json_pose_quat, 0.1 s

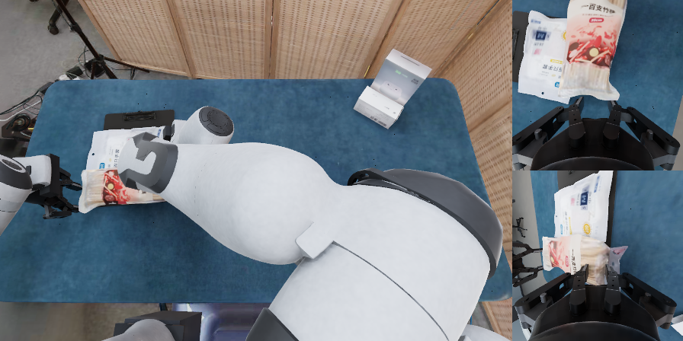R 408 233 93, -6 51 -86, 14 -85 -51, 33. L 359 470 84, 8 -22 -97, -96 -27 -2, 50. Camera 146 -12 837, 38 1 -93, 3 -100 0
{"right": {"position": [0.408, 0.233, 0.093], "rotation": [0.264, -0.962, -0.075, 0.011], "gripper": 0.033}, "left": {"position": [0.359, 0.470, 0.084], "rotation": [0.064, 0.790, -0.602, 0.103], "gripper": 0.050}}

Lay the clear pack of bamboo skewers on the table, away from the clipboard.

{"right": {"position": [0.401, 0.194, 0.105], "rotation": [0.271, -0.959, -0.084, 0.025]}, "left": {"position": [0.360, 0.402, 0.089], "rotation": [0.079, 0.787, -0.603, 0.104]}}
